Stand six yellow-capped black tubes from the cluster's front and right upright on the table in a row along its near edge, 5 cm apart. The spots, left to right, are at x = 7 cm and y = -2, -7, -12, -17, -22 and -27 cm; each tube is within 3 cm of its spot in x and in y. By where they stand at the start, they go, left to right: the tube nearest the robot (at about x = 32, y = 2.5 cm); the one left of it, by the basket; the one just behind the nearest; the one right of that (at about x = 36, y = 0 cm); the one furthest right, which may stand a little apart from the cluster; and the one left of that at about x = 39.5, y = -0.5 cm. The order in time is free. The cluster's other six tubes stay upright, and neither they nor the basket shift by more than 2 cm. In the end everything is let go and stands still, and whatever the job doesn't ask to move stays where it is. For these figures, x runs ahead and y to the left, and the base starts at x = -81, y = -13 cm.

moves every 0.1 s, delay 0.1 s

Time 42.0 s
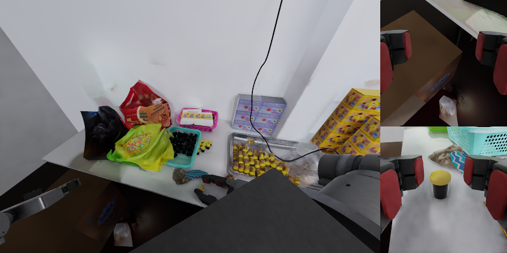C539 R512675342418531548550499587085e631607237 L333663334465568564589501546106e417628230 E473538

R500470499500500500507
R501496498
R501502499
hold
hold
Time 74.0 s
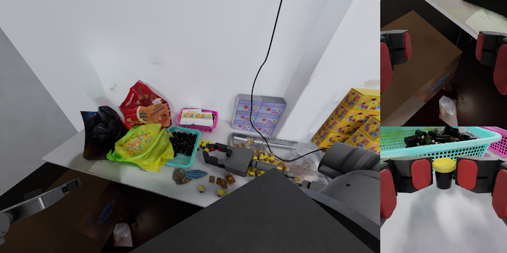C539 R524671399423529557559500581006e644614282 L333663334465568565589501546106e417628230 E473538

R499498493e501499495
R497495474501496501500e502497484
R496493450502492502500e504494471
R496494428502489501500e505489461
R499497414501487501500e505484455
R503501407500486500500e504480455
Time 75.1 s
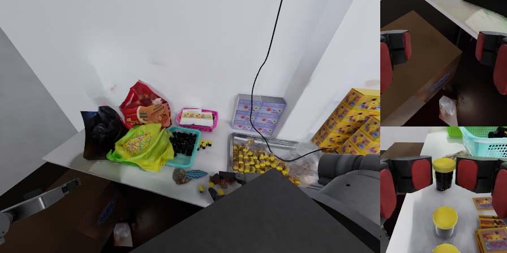C539 R524670338409529529530499595005e647602252 L333663334466568565589501546106e417628230 E473538

hold
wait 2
R500506500
R500512500
R501514500
R501513500
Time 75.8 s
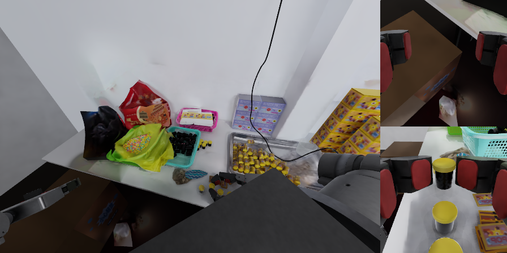C539 R525673338409529529531499595005e646603252 L333663334465568565589501546106e417628230 E473538

R500509499
R500510500
R500513500
R500513500
R500507500
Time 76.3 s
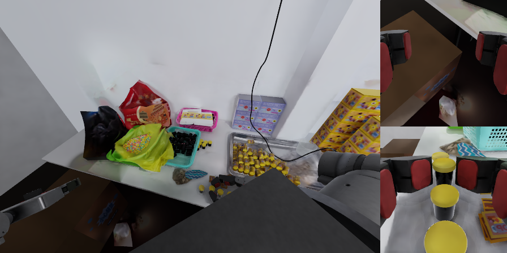C539 R525680338409530530531499595005e643607252 L333663334465568565589501546106e417628230 E473538

R500505500
R500508500
R500505500500500500540
R500501500500500500540
R500492500500500500536
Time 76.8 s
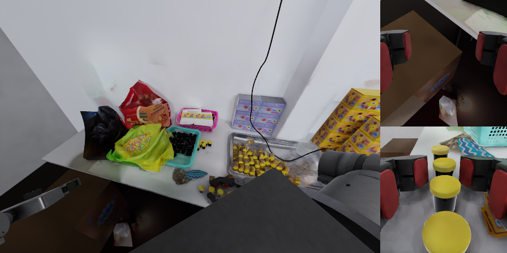C539 R525683338409529530531500595043e643608253 L333663334465568565589501546106e417628230 E473538

R500484501500500500536
R499466500500500500540
R500451499500500500540
R501470499500500500507
R501495499
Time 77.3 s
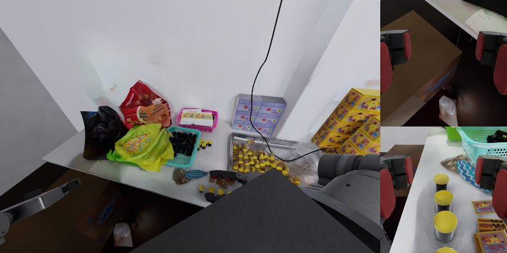C539 R524667338409528530531499595106e647601251 L333663334465568565589501546106e417628230 E473538

hold
hold
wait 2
R510497499e502494495
R534491495499502498500e506477484
R557485490498504495500e510457473
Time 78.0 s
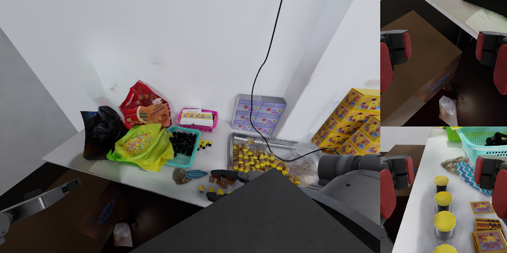C539 R528665337409529530531499595106e649597249 L333663333465568565589501546106e417628230 E473538

R567481483497503493500e510447472
R559480480497500492500e507449478
R538487485498499494500e504465487
R515495493e501486495
R502500498
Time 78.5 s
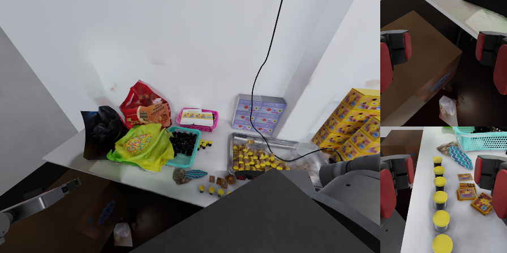C539 R555658330414540531534499594106e653576238 L333663334466568565589501546106e417628230 E473538

R500501500
hold
hold
hold
hold
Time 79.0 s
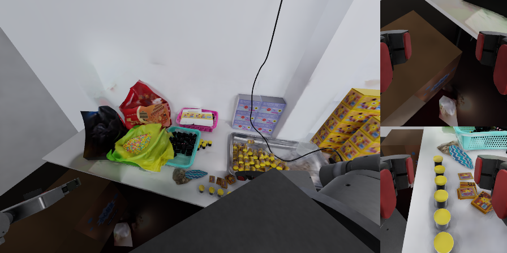C539 R556658330414541531534500594106e653575238 L333663334465568565589501546106e417628230 E473538

hold
hold
hold
hold
hold
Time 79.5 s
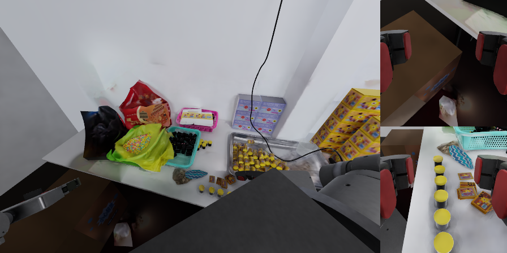C539 R556658330414541531534499594106e653575238 L333663334465568565589501546106e417628230 E473538

hold
hold
hold
hold
hold
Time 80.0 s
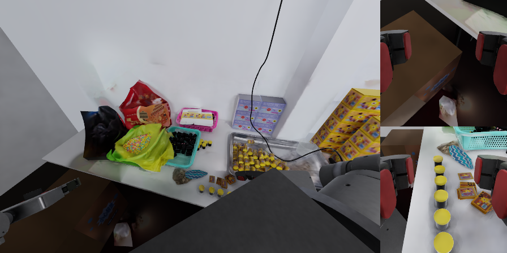C539 R556658330414541531534500594106e653575238 L333663334465568565589501546106e417628230 E473538

done
